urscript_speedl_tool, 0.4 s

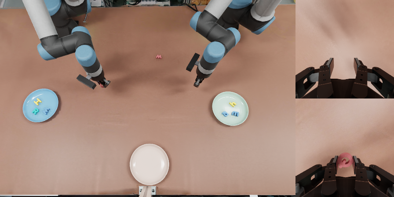R -268 944 429, 0 100 0, -85 -1 52, 29. L 255 948 439, 0 100 0, 51 0 86, 41. Camera 1048, -2 94 34, 100 2 0

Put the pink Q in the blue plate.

speedl(in_tool([0.186, 0.205, 0.004, 0.00, 0.00, 0.00]), a=5) # right
rq_move(255) # right
speedl(in_tool([0.223, 0.068, 0.013, 0.01, 0.00, -0.29]), a=5) # left
rq_move(130) # left
